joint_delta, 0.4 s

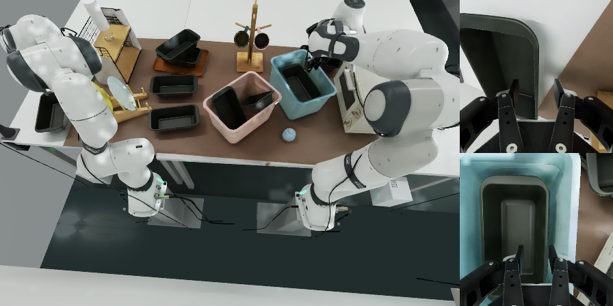R joints 7 -6 -2 -126 1 131 -21, 554 -352 189, 17 6 -98, 45 -89 3, 38. L joints 17 24 24 -101 14 113 17, 380 885 89, -41 16 -90, 28 -91 -29, 49. Camera -272 -10 951, 41 3 -91, 8 -100 1

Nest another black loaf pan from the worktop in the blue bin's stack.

R521442548511478422516501
